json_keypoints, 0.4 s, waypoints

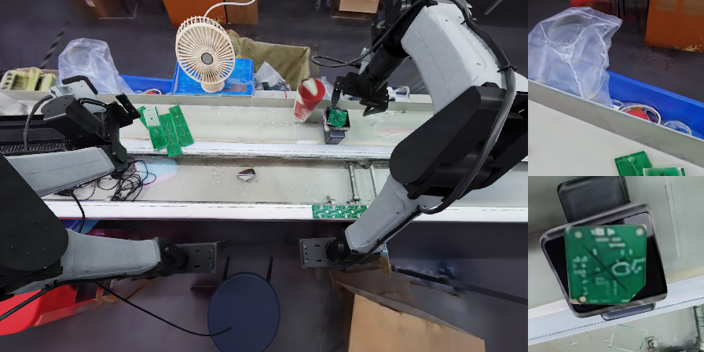R 410 -285 143, 8 -3 -100, -31 -95 0, 97. L 433 424 148, 88 39 -26, 41 -91 0, 98. Camera 63 -1 559, 31 -4 -95, -4 -100 3
{"right": {"points": [400.6, -281.7, 262.9, 428.5, -229.6, 143.3, 392.4, -340.7, 143.5]}, "left": {"points": [326.9, 377.5, 178.7, 456.8, 370.5, 148.1, 409.1, 478.2, 147.8]}}

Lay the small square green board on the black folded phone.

{"right": {"points": [350.0, -274.4, 306.7, 378.9, -221.9, 187.1, 342.5, -334.3, 187.3]}, "left": {"points": [326.9, 377.4, 178.5, 456.9, 370.3, 148.0, 409.1, 478.4, 147.6]}}
